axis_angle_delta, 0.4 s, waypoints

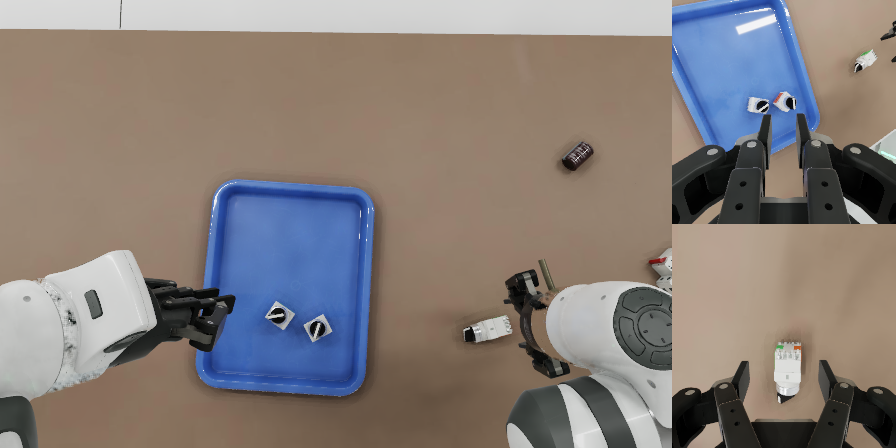R 431 -277 82, -1 -2 -100, -96 -27 1, 64. L 458 130 285, 14 -48 -87, -38 -84 40, 21. Camera 452 7 883, 16 -1 -99, 0 -100 1

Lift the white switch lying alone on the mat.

right position: -0.3 0.9 -1.0; rotation: 0.49 -0.39 -0.78 2.1
left position: -0.6 -0.8 0.1; rotation: -0.71 -0.62 -0.33 3.9; gripper: 2.1
